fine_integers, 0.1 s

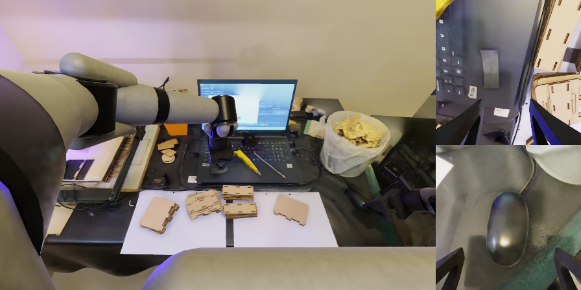R 402 -424 57, 48 30 -83, 53 -85 0, 87. L 508 55 115, 6 -1 -100, -99 -15 -6, 44. Base. Camera 63 60 654, 70 0 -72, 0 -100 0
40157,-42448,5666,-27439,-7798,-8467,8745,50770,5525,11534,-23566,20257,-825,4389,0,0,0

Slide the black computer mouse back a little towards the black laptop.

40694,-42506,4536,-27627,-7493,-8575,8825,50769,5503,11508,-23556,20262,-846,4476,0,0,-3
